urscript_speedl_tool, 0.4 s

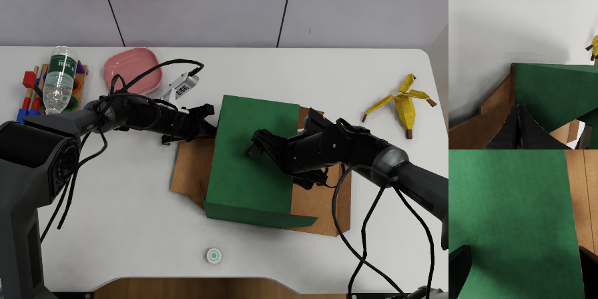R 100 746 288, -41 89 19, 81 45 -38, 92. L -20 823 394, 75 65 11, 65 -76 10, 0. Camera 856, 1 92 39, 100 -1 0

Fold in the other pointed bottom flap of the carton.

speedl(in_tool([0.000, 0.000, 0.000, 0.00, 0.00, 0.01]), a=5) # right
rq_move(34) # right
speedl(in_tool([0.014, -0.042, -0.047, 0.00, 0.00, 0.00]), a=5) # left
rq_move(255) # left
